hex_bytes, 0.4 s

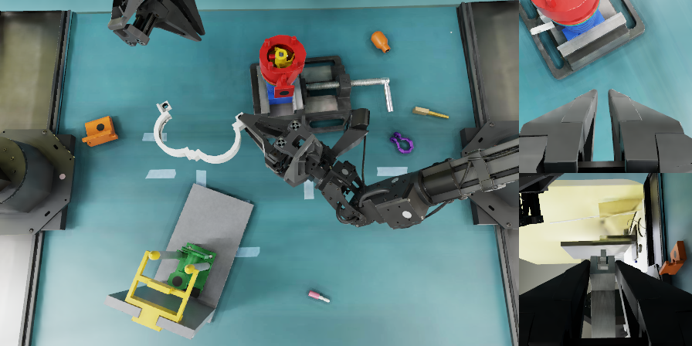R -26 508 198, -78 2 63, 1 100 -2, 17. L -105 467 328, 56 80 -22, -41 3 -91, 7. Camera 673, -2 97 23, 100 2 0

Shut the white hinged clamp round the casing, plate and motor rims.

99A977703829B6D808F527F37828BC8288557BEE98
